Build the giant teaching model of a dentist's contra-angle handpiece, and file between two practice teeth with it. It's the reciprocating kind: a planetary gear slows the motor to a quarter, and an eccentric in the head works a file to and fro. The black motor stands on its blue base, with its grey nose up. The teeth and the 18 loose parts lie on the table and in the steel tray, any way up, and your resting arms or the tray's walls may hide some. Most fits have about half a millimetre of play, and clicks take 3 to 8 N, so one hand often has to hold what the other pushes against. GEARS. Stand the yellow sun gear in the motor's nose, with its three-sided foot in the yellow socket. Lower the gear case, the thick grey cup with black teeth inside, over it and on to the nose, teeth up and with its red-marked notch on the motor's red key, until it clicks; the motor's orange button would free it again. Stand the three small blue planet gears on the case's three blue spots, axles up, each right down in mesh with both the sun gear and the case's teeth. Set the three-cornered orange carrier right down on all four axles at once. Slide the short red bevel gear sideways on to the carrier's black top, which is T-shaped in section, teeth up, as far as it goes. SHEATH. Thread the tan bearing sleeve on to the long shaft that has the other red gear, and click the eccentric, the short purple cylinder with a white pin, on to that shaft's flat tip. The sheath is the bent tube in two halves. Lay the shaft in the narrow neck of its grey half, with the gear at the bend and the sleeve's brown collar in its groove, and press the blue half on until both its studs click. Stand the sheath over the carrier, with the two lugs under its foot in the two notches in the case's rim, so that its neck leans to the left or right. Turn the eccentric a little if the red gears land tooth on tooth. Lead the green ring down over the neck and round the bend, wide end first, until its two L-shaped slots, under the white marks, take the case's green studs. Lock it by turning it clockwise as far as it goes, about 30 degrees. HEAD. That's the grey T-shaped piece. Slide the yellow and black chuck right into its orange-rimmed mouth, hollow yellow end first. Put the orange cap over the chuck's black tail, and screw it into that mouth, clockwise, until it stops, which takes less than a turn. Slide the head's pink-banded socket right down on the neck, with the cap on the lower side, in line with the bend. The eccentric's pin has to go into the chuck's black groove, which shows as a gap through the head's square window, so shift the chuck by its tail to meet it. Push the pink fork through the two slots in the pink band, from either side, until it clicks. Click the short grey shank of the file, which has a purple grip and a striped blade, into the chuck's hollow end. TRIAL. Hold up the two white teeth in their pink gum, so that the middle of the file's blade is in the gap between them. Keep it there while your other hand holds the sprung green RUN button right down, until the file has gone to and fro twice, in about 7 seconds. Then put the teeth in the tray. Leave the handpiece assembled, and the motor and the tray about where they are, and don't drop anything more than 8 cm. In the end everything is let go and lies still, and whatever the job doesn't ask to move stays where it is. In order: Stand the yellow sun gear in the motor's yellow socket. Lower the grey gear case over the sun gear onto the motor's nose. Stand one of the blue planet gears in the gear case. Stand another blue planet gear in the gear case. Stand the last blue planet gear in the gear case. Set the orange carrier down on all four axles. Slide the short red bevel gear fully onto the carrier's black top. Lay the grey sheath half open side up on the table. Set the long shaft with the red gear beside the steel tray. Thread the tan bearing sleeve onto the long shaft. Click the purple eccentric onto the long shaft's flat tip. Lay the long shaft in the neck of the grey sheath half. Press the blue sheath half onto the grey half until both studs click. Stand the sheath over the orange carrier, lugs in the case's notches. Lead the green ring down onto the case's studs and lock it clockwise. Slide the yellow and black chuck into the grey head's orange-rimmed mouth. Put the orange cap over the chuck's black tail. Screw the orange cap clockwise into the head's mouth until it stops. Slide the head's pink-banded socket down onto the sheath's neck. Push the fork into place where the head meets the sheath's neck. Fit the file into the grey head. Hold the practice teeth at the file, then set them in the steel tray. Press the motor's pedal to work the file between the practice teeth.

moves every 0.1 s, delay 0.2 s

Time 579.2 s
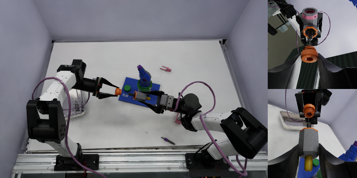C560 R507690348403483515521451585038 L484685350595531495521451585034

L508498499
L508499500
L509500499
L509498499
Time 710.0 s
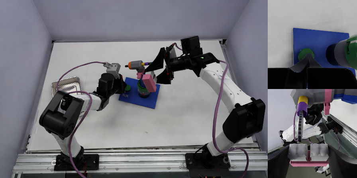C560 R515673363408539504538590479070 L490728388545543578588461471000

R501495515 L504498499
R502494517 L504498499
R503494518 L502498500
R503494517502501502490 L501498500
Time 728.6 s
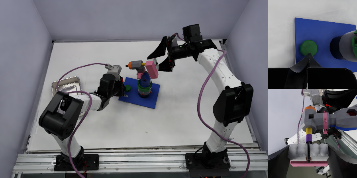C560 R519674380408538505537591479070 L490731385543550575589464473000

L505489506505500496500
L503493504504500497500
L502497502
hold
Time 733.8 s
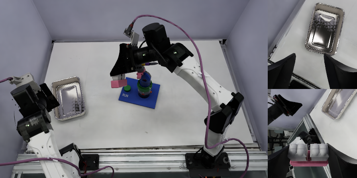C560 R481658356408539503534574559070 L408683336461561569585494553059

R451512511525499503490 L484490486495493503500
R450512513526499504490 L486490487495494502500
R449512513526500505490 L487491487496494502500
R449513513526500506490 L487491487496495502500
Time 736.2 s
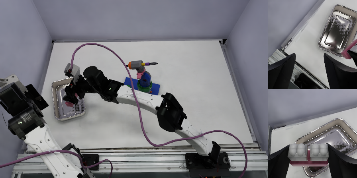C560 R421700356404524511515515598070 L399678329449564558576500565059

R481505510512507508490
R484497510512507508490
R486491509511506509490
R486490509511506509490
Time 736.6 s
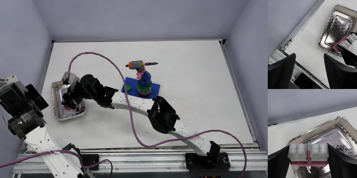C560 R415712357404523513516509598070 L399678329449564558576500565059

R488494507509506508490
R488497506508506507490
R489499505508505506490
R489498505508505506490
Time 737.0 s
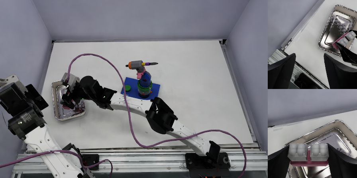C560 R413713358403520515516506598070 L399678329449564558576500565059

R490497506508505506490
R491494505507506506490
R492490505507506506490
R492488505507505506490
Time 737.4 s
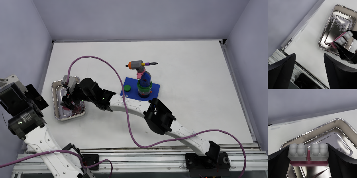C560 R412716358403519515516504599070 L399678329449564558576500565059

R492487504507505506490
R493487505506505506490
R494490504506505506490
R495491503505504505490
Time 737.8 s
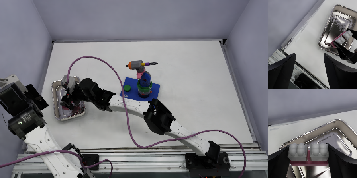C560 R412716359403518516517503598070 L399678329449564558576500565059

R496492503504503504490
R498495503502502502490
R500498504
R501499503
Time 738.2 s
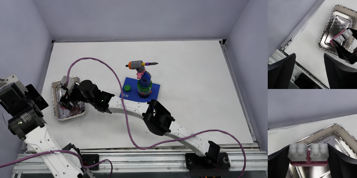C560 R410714359403514519520500598070 L399678329449564558576500565059

R501500502
hold
hold
hold
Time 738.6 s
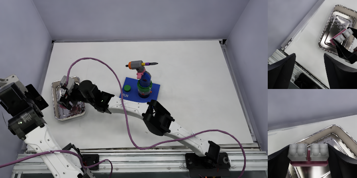C560 R410713359403513521521499598070 L399678329449564558576500565059

R501502501
R501502501
R501502501
R501503501
R502504501
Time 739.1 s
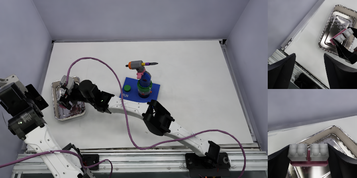C560 R410713359403512521521499598070 L399678329449564558576500565059

R502504501
R502504501
R503514503
R503523505
R503531504
R502536502
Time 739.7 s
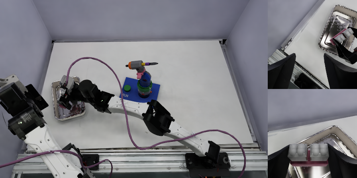C560 R410713359403513521521499598070 L399677329449564558576500565059

R502533502
R501525500
R500516499
R500510499501499503490
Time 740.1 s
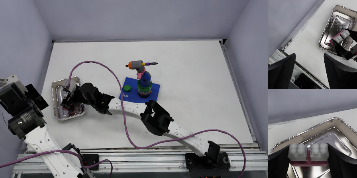C560 R411723360404516521521500598070 L399677329449564558576500565059

R500508499501499503490
R500511499501499503490
R500513499
R500515499
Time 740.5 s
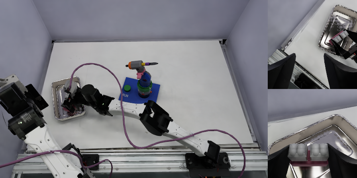C560 R411725361403515521522500598070 L399677329449564558576500565059

R501515498
R501510498
R501506498
R500504499
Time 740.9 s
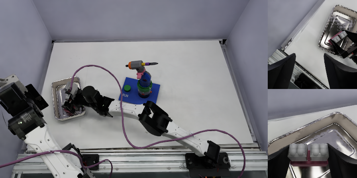C560 R410728361403514521522500598070 L399677329449564558576500565059

R501503499
R501504499
R501504498
R500502499
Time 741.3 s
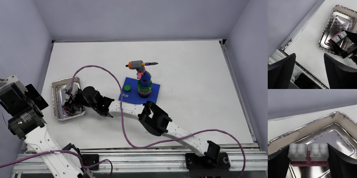C560 R410728361403513521522499598070 L399677329449564558576500565059

hold
hold
hold
hold
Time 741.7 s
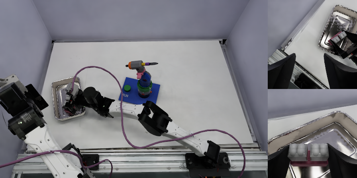C560 R411729360403513521521499598070 L399677329449564558576500565059

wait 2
R500500500500500500517
R500501501500500500517
R500500500500500500516
R501503500
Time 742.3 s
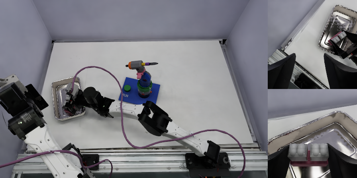C560 R411729360403512521521499598077 L399677329449564558576500565059

R501505500
R501506500
R501506500
R501506500
R501506500
R500495498
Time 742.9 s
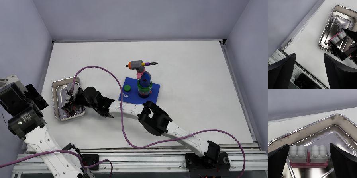C560 R410728360403510521521499598085 L399677329449564558576500565059

R499484496
R499465496
R500446498
R513432499
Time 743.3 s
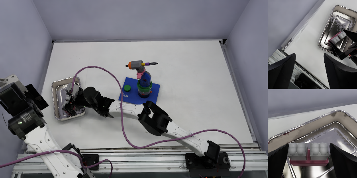C560 R411730360403514520521500598085 L399677329449564558576500565059

R526420498502501504500
R524424499503501506500
R520430497504500508500
R515447499504500508500
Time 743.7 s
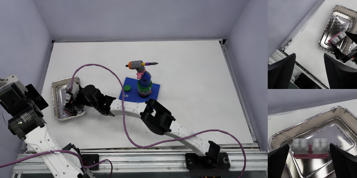C560 R415725359404521520520501598085 L399677329449564558576500565059

R517471496502500504500
R515475495502500503500
R513467496503500505500
R510458497504500507500
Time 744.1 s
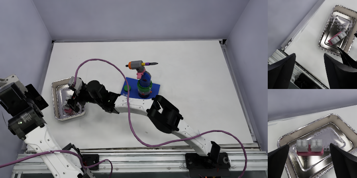C560 R420717359404519520521501598085 L399677329449564558576500565059

R509451498504500509500
R509452498504500509500
R510456498504500508500
R508461498504500507500
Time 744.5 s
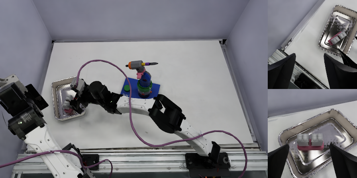C560 R423716358404520521521501598085 L399677329449564558576500565059

R505464498504499507500
R503465498503499506500
R503467498503499506500
R503467499503500506500
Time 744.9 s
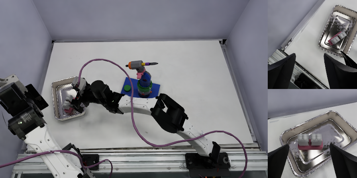C560 R425714357404519521521501598085 L399677329449564558576500565059

R503467499503500506500
R502468499503500506500
R501475500503500505500
R501488500502500503500
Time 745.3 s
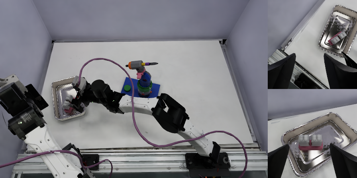C560 R425711357404517520521501598085 L399677329449564558576500565059

R500503500
R500512499
R500512500
R500512500
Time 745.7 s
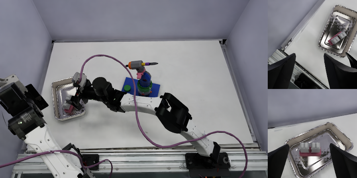C560 R425703357403511521521499598085 L399677329449564558576500565059

R500511500
R500511500
R499510500
R499509500
R499509500
R500509500
R500509500
R500509500
R500508500
R500506500
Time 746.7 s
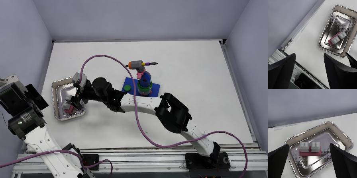C560 R425703357403511521521499598085 L399677329449564558576500565059

R500503500
hold
hold
hold
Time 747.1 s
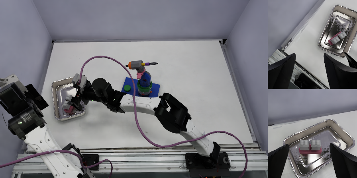C560 R425706357403513521521499598085 L399677329449564558576500565059

hold
hold
hold
hold
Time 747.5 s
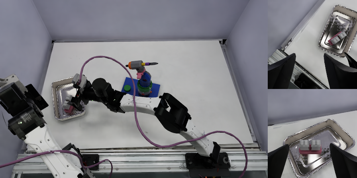C560 R425706357403513521521499598085 L399677329449564558576500565059

done
